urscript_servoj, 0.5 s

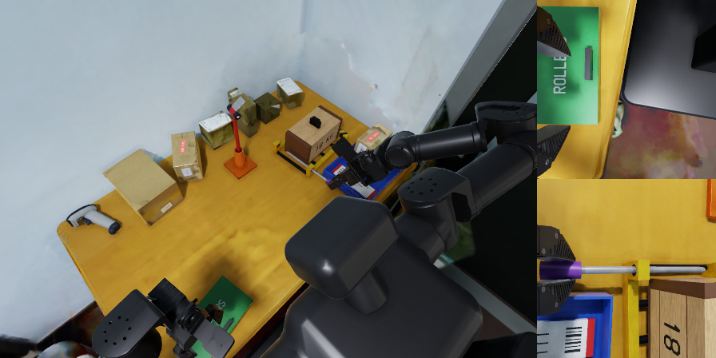R joints -55 -108 90 -133 -99 22 -23, 313 -419 55, 43 3 -90, 6 -100 -1, 22. L joints -106 85 -114 -145 -7 -18 -86, 202 241 151, -7 -2 -100, -18 98 -1, 80. Camera 21 188 1002, 41 -38 -83, -68 -73 0
servoj([-0.9685, -1.8862, 1.5746, -2.3141, -1.7319, 0.3786, -0.4049]) # right
rq_move(203) # right
servoj([-1.8452, 1.4777, -1.9967, -2.5306, -0.1242, -0.3083, -1.4923]) # left
rq_move(65) # left

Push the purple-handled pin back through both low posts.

servoj([-0.9851, -1.8264, 1.5376, -2.2624, -1.7650, 0.4165, -0.4209]) # right
rq_move(255) # right
rq_move(66) # left
